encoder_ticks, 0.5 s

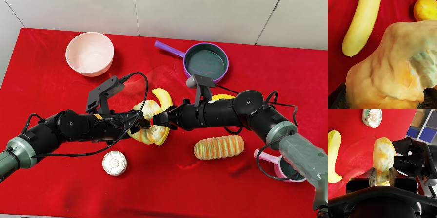R joints 28 101 -61 68 46 -37, 297 9 200, 5 80 -60, -30 58 75, 22. L joints -26 89 -46 -50 27 -6, 279 71 166, 22 -60 -77, 21 -74 64, 59. Camera 73 -12 863, 35 2 -93, 7 -100 0
2367,3199,1350,2825,2570,1626,22,1750,3064,1519,1484,2355,1982,59

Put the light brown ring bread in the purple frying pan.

2368,3197,1352,2832,2570,1627,17,1747,3064,1516,1501,2355,1965,72
